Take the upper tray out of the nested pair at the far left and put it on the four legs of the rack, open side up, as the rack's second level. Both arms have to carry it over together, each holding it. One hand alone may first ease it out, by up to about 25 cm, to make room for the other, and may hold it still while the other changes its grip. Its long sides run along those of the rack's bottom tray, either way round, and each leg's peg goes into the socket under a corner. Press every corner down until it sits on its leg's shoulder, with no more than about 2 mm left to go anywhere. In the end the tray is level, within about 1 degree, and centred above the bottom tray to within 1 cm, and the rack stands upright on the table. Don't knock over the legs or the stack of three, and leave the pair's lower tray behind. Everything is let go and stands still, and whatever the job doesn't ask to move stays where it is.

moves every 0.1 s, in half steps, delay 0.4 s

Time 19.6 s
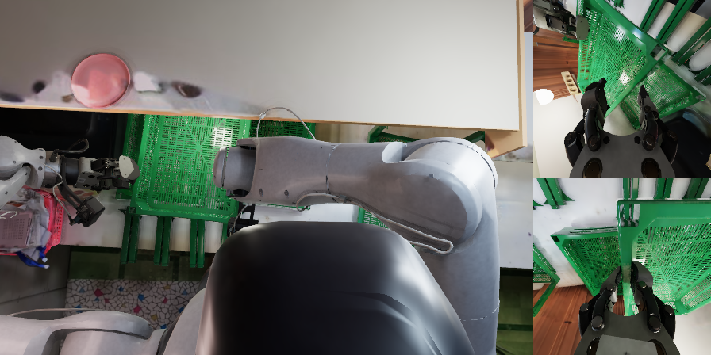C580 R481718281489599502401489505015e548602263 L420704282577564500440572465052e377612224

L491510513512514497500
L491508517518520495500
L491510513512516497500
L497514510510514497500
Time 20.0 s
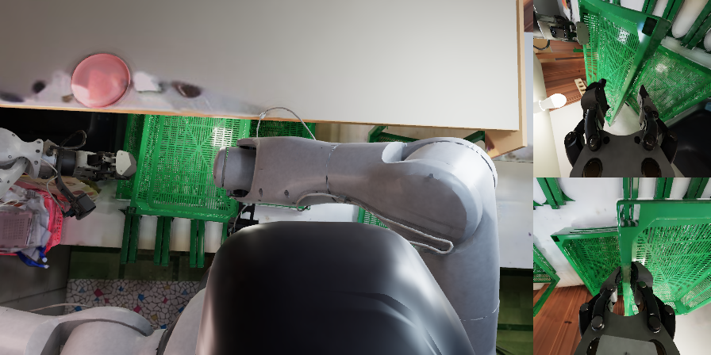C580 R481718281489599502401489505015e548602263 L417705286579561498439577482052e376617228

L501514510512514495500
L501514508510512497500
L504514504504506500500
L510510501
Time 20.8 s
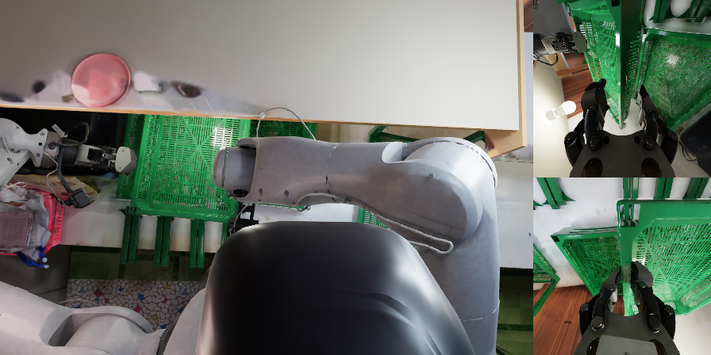C580 R481718281489599502401489505015e548602263 L417709291581558493442581506052e380620239

L510506497500502498500e496514494
L508504499
L506506500
L506506500502502500500
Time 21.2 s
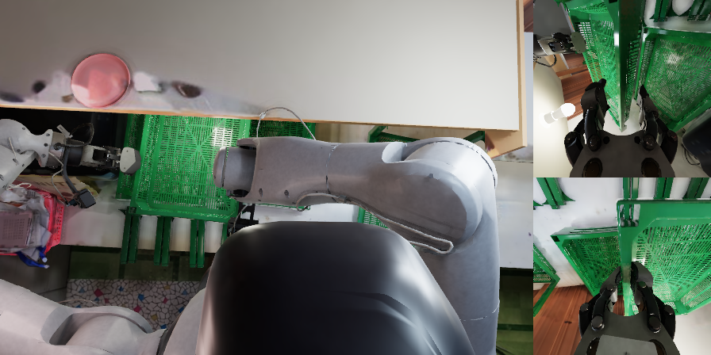C580 R481718281489599502401489505015e548602263 L418711292581558492442581507052e381620240

L506504500
L506504498
L508506497e495508492
L510506497e495510492
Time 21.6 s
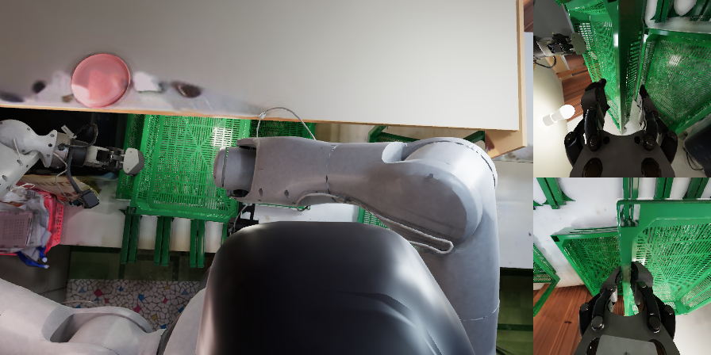C580 R481718281489599502401489505015e548602263 L420712292581558492443582507052e380622240

L508504497
L506504498
L506504498
L504502498500500500460
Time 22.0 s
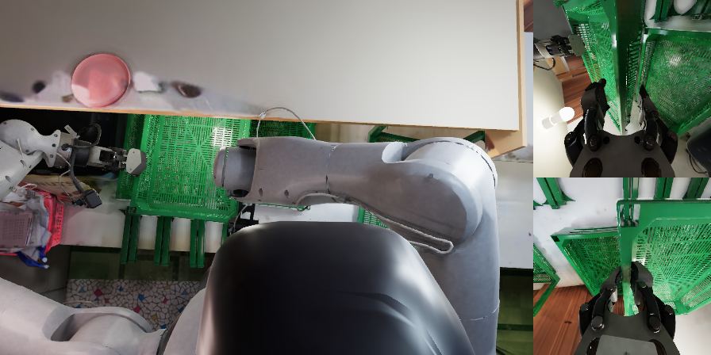C580 R481718281489599502401489505015e548602263 L421713292581558492443581508052e380623240

L502502498500500500460
L500502498500500500462
L500500498500500500481
L500500498500500500483
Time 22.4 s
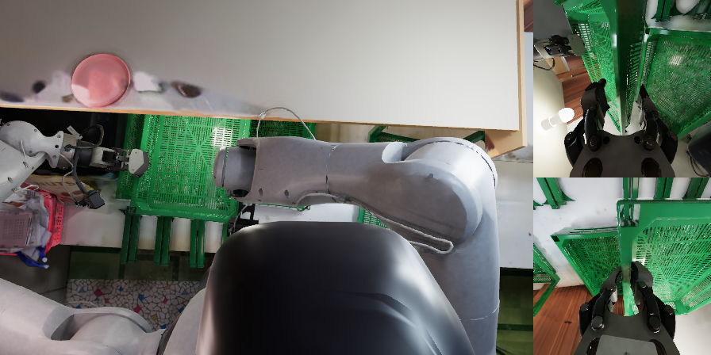C580 R481718281489599502401489505015e548602263 L422713291581558492443582508045e380623240

L500502498500500500483
L500502498500500500483
hold
hold
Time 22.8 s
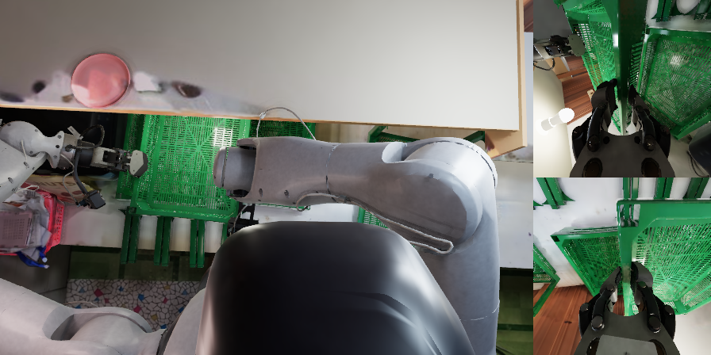C580 R481718281489599502401489505015e548602262 L423714291581558492443582508018e380623239

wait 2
R512492499 L510492497
R522486498 L522484496
R546470498 L544468497
R564458497 L564458493
R554468498 L554466496
R536484499 L536480497
R528490498e511472481 L528488496
R528492498500500502490e506470477 L528490496
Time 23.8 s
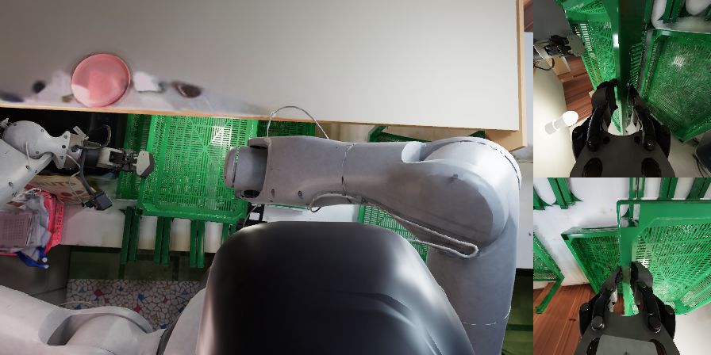C580 R488714280489599502401489505015e553598261 L429710290581558492443581508018e379621237

R530492498 L530490496
R530492498 L530490496
R520494498 L520492496
R520496498 L520494496
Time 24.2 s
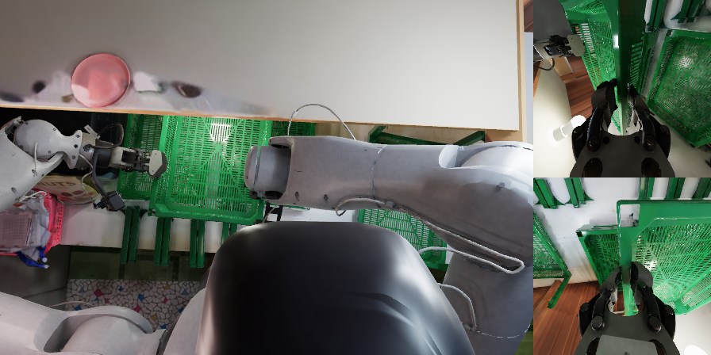C580 R495710279488599502401488505015e559593259 L437706290581558492443582508018e378620234

R526498498 L526496496
R530500496e513486487 L530498496500502502490
R530500496e513486487 L530498496
R530498496502502500490 L530498496
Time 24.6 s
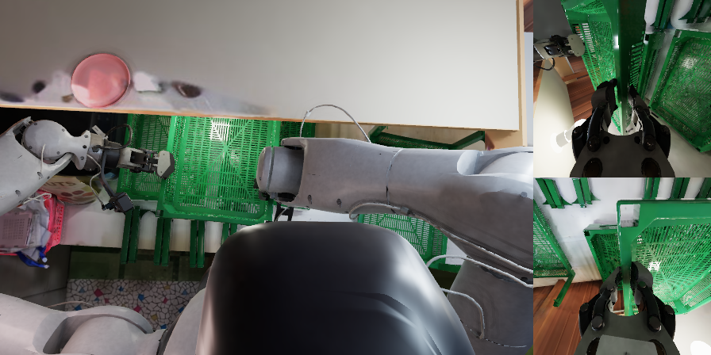C580 R500709278488599502401488505015e562589256 L442705289581558492443582508018e378619234

R530498496 L530498496
R522500498 L522498496
R522500498 L522500496
R528500498 L526500496
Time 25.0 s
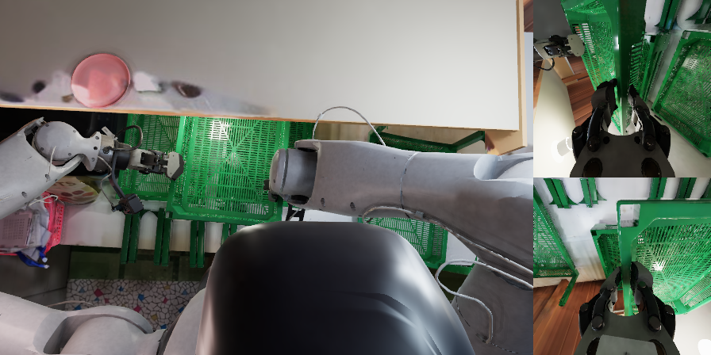C580 R506709277488599502401488505015e565587254 L447704288581558492442581509018e379618235

R530500496 L530498496
R530500496 L530500496
R530500496 L530500496498502500490
R530500496 L530500494
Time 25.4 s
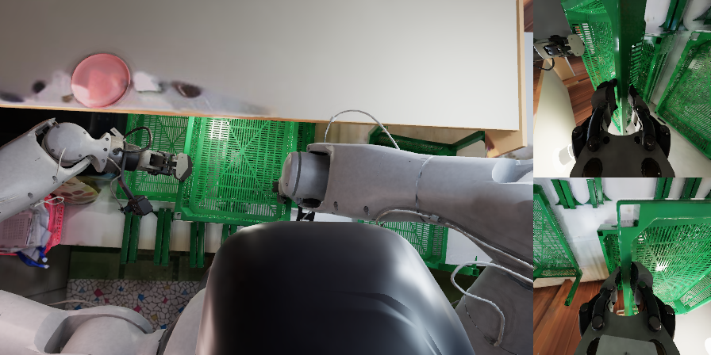C580 R511709276488599503401488505015e569586253 L452704287581558492442581509018e379617237

R524500496500502500490 L524500494
R524500496 L524500494
R528500498 L526498496
R530498496 L530498496
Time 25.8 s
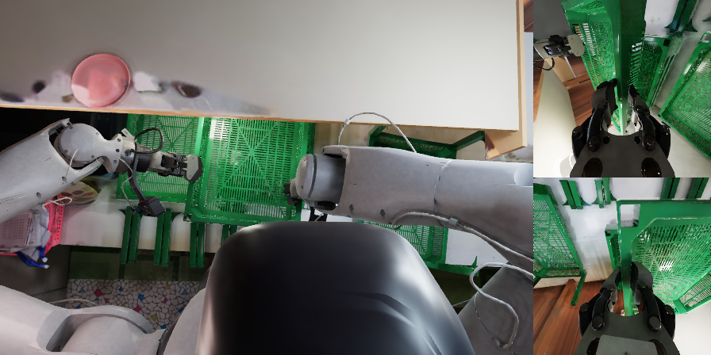C580 R516709275488599503401487506015e573585251 L458704287581558491442581509018e381617239

R530498496 L530500494500502500490
R530500496 L530500494
R530500496 L530500494
R524500496 L524500494
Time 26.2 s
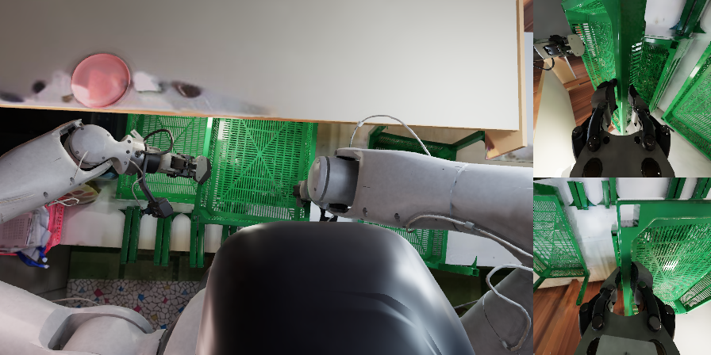C580 R521709274488599503401487506015e577584250 L463704286581558491442581509018e382616241

R524500496 L524500494
R528500496 L526500494
R530500494 L530500494
R530500494500502500490 L530500494
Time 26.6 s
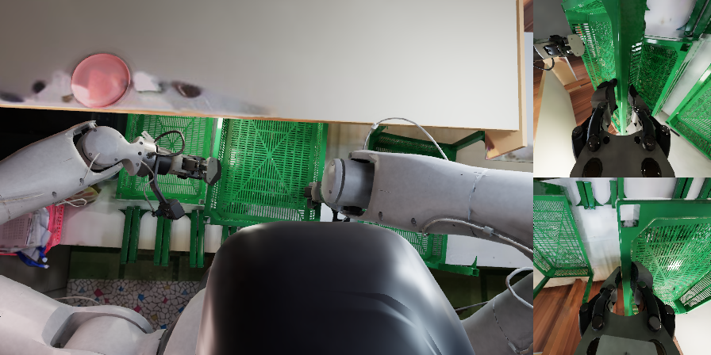C580 R527709273488599503401488506015e581583248 L469704285581558491442581510018e384615244

R530500494 L530500494500504500490
R530500494 L530500494
R524500496 L522500494
R524500494 L521500492
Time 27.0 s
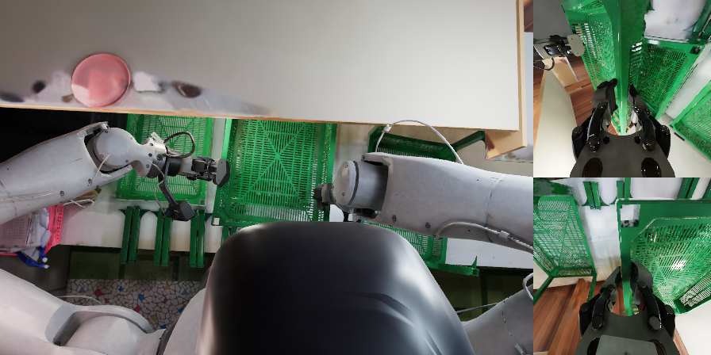C580 R532709272488599503401487506015e584583245 L474704284581558491442581510018e386615246

R528500494 L528500494
R532502494500502500490 L529502492
R530502494 L529500492
R530500494 L529500492
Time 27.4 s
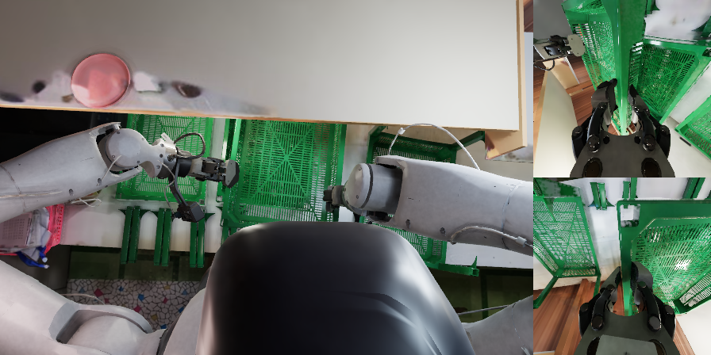C580 R537709272487599503401487507015e588582243 L479704284581558490443581510018e388614249

R532500496 L532500494
R524500496 L524500494
R524500496 L522500494
R528500496 L528500494
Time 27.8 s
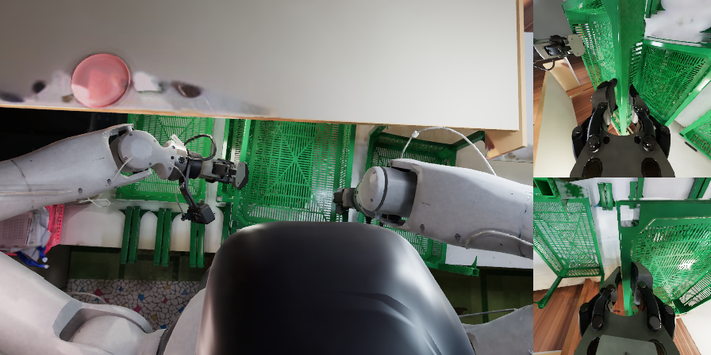C580 R543709270487599503401487507015e592582240 L485704283581558490443581511018e391614252

R530500494500502498490 L530500494498502500490
R530500494 L530500494
R530500496 L530500494
R532500496 L532500494
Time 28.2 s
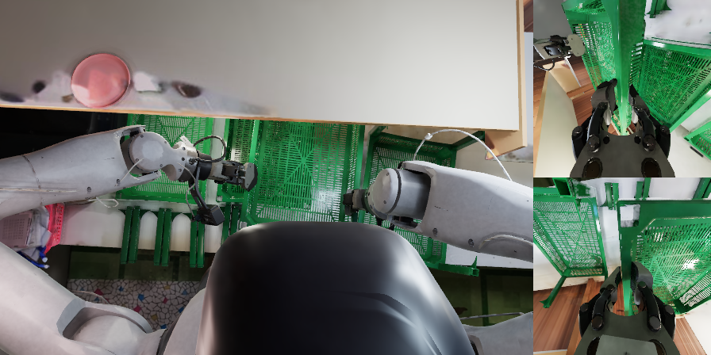C580 R548709270487599503401487507015e594581237 L490704282581558490443581511018e393614255

R524500496 L524500494
R524500494500502500490 L522500494500502500490
R528500494 L526500494
R530500494 L529500492
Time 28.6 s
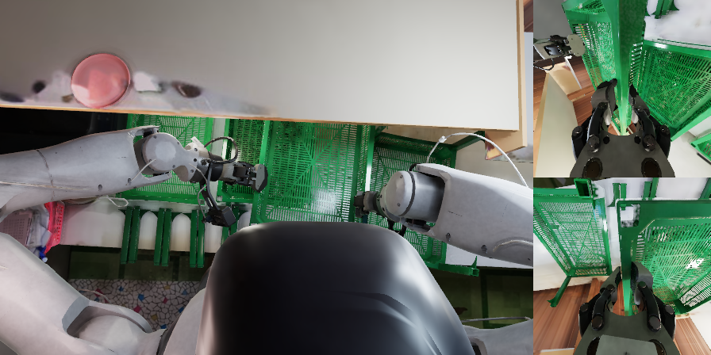C580 R554709268488599503401488508015e597581234 L496704282581558489443581511018e396614258

R530500494 L529500492
R532500494 L529500492
R532500494 L531500492498504500490
R524500494 L524502494
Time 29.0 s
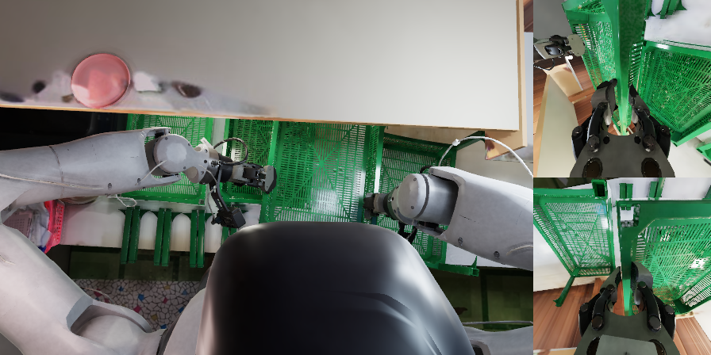C580 R559709267488599504401488509015e599580231 L501704281581558489443581511018e400614261

R522500494500502500490 L522502494e509510509
R526500494 L525500492e511508509
R530500494 L529500490
R530500494 L529500490
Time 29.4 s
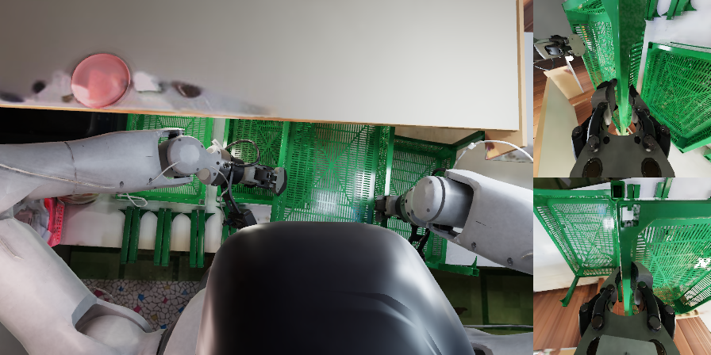C580 R565709266488599503401488509015e601580227 L507704280581558488443582511018e403615264

R529500492 L529500490
R529500492 L529500492
R524500494 L521502492
R524500496 L521500492
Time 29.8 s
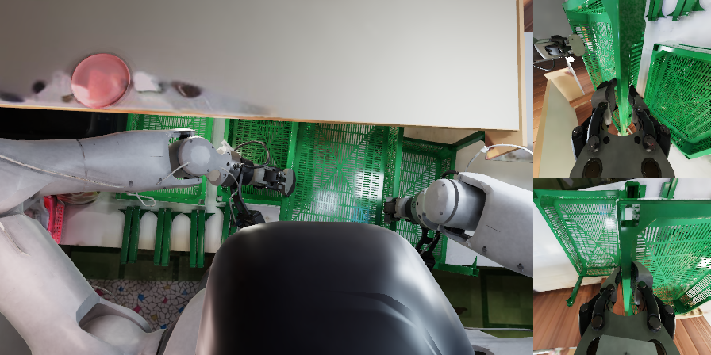C580 R570709265488599503401488509015e603579224 L512704279581558488443582511018e406616266

R528500494500502500490 L527500492
R532500494 L529500492500502502490e531494514
R530500494 L529500492e533492513
R530500494 L530500494
